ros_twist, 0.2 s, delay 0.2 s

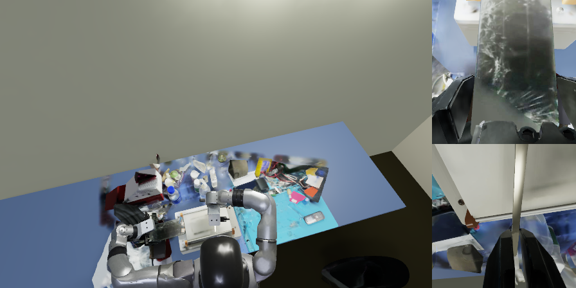R 272 16 146, 21 -2 -98, 3 100 -2, 7. L 185 268 106, 14 -66 -73, -98 -19 -1, 72. Camera -87 11 1150, 56 -2 -82, -6 -100 -2

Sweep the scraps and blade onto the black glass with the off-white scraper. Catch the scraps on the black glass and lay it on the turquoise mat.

right_twist: {linear: {x: 0.004, y: -0.046, z: -0.001}, angular: {x: -0.01, y: 0.02, z: 0.02}}
right_gripper: {position: 0.000}
left_twist: {linear: {x: -0.003, y: 0.020, z: -0.003}, angular: {x: -0.02, y: -0.02, z: 0.01}}
left_gripper: {position: 0.060}
